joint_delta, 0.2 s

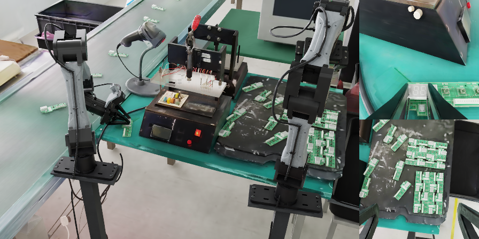R joints -14 76 98 -83 -6 -11, 275 -361 313, 49 -2 -87, -2 -100 1, 98. L joints 22 112 49 -42 59 106, 277 265 18, 19 -85 -50, -97 -23 2, 24. Camera -876 -176 883, 80 17 -58, 21 -98 0

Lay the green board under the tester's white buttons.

L509399493477499348488
